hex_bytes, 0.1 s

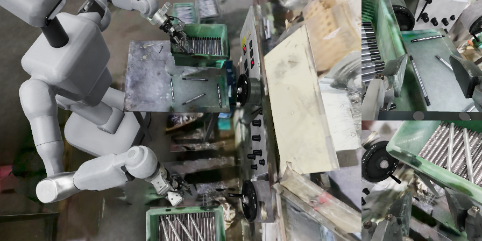R 23 901 14, 49 80 -34, -73 18 -66, 43. L 49 926 740, 70 50 -51, -42 -29 -86, 54. Camera 1113, 0 94 35, 100 0 0

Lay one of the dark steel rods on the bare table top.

9128598757D979F8889787A688B8A18907DE7E792D
